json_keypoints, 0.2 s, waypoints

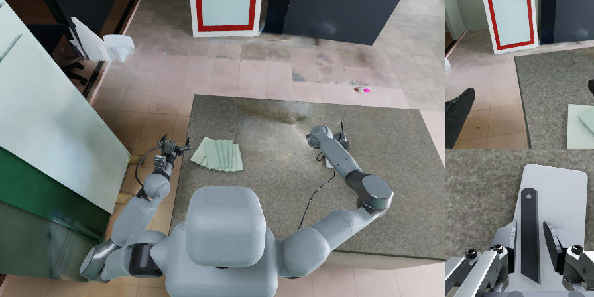R 539 -620 22, 5 -61 -79, -100 -7 0, 29. L 545 214 187, 96 -14 -25, -14 -99 -1, 100. Camera -100 9 1149, 52 -1 -86, 2 -100 2
{"right": {"points": [533.5, -546.9, 117.3, 563.2, -618.3, 22.4, 514.5, -621.9, 22.3]}, "left": {"points": [430.3, 230.1, 217.2, 536.8, 154.3, 186.8, 553.9, 273.4, 187.8]}}

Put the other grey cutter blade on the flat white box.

{"right": {"points": [537.8, -543.6, 134.9, 568.0, -614.9, 39.9, 518.5, -618.5, 39.9]}}
